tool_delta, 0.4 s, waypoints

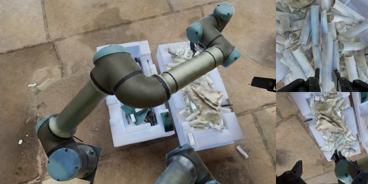R 400 462 190, 9 88 47, -98 -2 21, 88. L 339 806 511, -2 100 -4, -79 0 61, 30. Camera 1056, 0 94 34, 100 0 0

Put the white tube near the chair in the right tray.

R512487508500500500460 L503503483499500500499
